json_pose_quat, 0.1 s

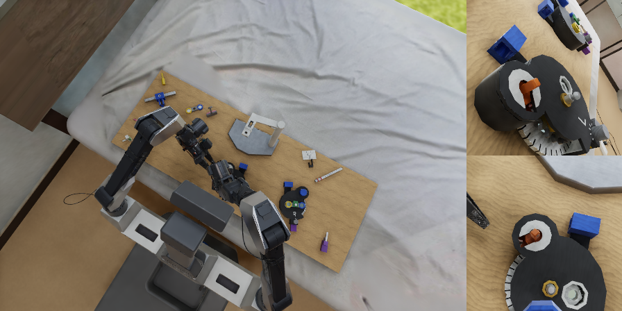R 263 1 140, 23 11 -97, 44 -90 1, 29. L 295 102 76, -24 -84 -49, -58 -28 77, 71. Camera 148 -81 1229, 20 11 -97, 49 -87 0
{"right": {"position": [0.263, 0.001, 0.140], "rotation": [0.025, -0.966, -0.222, -0.127], "gripper": 0.029}, "left": {"position": [0.295, 0.102, 0.076], "rotation": [0.504, 0.797, -0.327, 0.058], "gripper": 0.071}}

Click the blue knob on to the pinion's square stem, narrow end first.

{"right": {"position": [0.261, 0.008, 0.140], "rotation": [0.028, -0.966, -0.222, -0.131], "gripper": 0.000}, "left": {"rotation": [0.504, 0.798, -0.327, 0.057]}}
